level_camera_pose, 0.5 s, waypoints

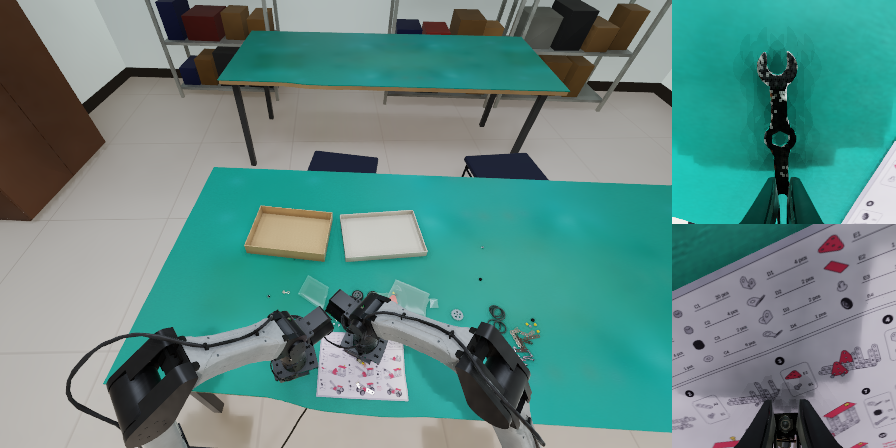R 69 853 298, -1 100 1, 90 1 -43, 13. L -96 854 257, 1 100 1, 96 -1 29, 8. Camera 883, 0 75 66, 100 0 0
R517713325499600501590501457013 L476713314501600501596499529008

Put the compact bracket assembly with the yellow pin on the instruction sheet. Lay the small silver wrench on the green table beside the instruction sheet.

R518717324501600499590498457008 L475716314500600499596500528004
